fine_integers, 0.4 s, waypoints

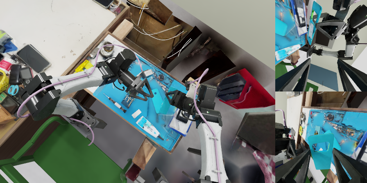R 347 -3 156, 2 71 -71, 33 -67 -66, 53. L 264 77 214, -1 -98 -22, 18 -21 96, 66. Camera 112 7 963, 19 15 -97, 64 -77 0
34671,-315,15598,-23343,-3857,-1888,5328,26386,7699,21446,17829,1602,-1377,6608

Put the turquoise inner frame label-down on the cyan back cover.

34933,-728,12066,-26168,-7220,-1283,5012,26063,9649,21040,18538,5606,-4195,6646
